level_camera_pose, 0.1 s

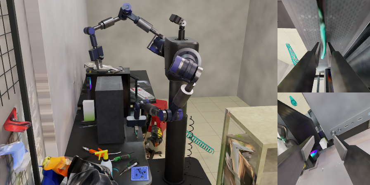R -329 556 2137, 17 99 2, -40 8 -91, 44. L -26 1054 1950, -5 91 41, -99 -1 -11, 13. Camera 1091, 0 34 94, 100 0 0
R418639784517599502460508409044 L494763738495591541401499489013

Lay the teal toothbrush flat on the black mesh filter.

R418639784517599502460509409045 L494766738496591541401500490000
